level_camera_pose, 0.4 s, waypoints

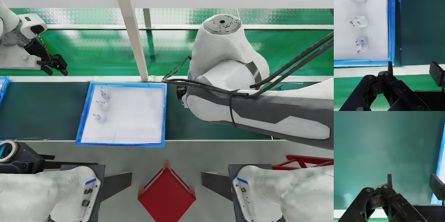R 106 533 251, 0 100 0, -100 0 2, 61. L -447 492 358, 0 100 -1, -100 0 4, 60. Camera 713, 0 93 36, 100 0 0
R527633313500600500400500502061 L388623339500600499400500504060

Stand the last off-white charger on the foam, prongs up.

done
